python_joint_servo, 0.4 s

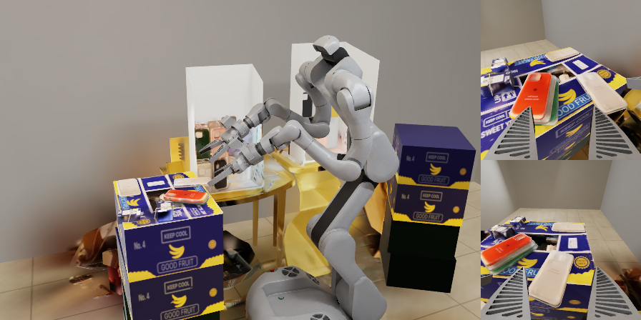R joints -81 -9 15 -153 8 -65 17, 485 -248 117, 83 17 -53, 19 -98 -1, 119. L joints 64 1 32 -141 5 74 3, 488 -46 87, 73 -34 -59, -43 -91 0, 105. Base. Camera 812 1692 815, -23 -91 -34, -97 25 0
right.servo_j([-1.415, -0.164, 0.266, -2.679, 0.148, -1.126, 0.301])
right.gripper.move(0.119)
left.servo_j([1.113, 0.023, 0.553, -2.464, 0.096, 1.300, 0.056])
left.gripper.move(0.105)
base.move(0.000, 0.000, 0.000)

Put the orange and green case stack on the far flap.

left.gripper.move(0.106)
base.move(0.016, 0.011, -0.008)
